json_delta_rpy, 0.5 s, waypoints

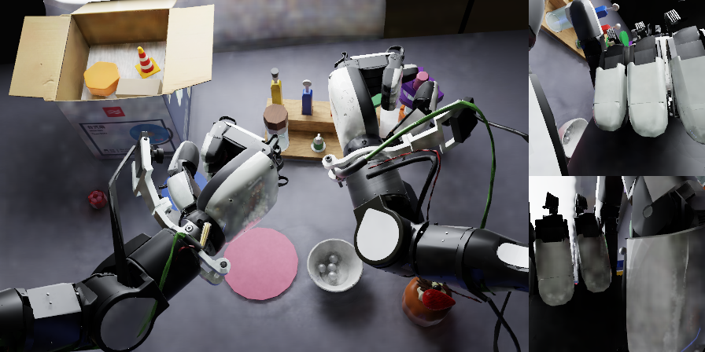R 574 -152 134, 57 -57 -60, -77 -63 -12, 11, tips 40 89 66, 43 52 70, 22 73 5, 37 71 -9, 48 71 -25. L 485 109 143, 58 22 -78, 40 -92 4, 23, tips 45 -96 69, 44 -46 72, 22 -72 11, 34 -72 -3, 47 -70 -18. Camera 136 -7 712, 47 7 -88, 1 -100 -8

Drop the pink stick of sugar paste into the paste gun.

{"right": {"position": {"x": 6.1, "y": -3.9, "z": 2.0}, "rotation": {"roll": 3.5, "pitch": 7.7, "yaw": 0.0}, "grip": 0.08, "thumb": {"thumb_x": 0.0, "thumb_y": 0.8, "thumb_z": 0.2}, "index": {"index_x": 0.0, "index_y": -0.3, "index_z": 0.1}, "little": {"little_x": -0.1, "little_y": 0.0, "little_z": -0.1}}, "left": {"position": {"x": -0.6, "y": -0.7, "z": 0.6}, "rotation": {"roll": 0.5, "pitch": 0.4, "yaw": -0.3}, "grip": 0.31, "thumb": {"thumb_x": 0.0, "thumb_y": 0.7, "thumb_z": -0.2}, "index": {"index_x": 0.0, "index_y": -1.4, "index_z": -0.5}, "ring": {"ring_x": -0.1, "ring_y": 0.0, "ring_z": -0.1}}}
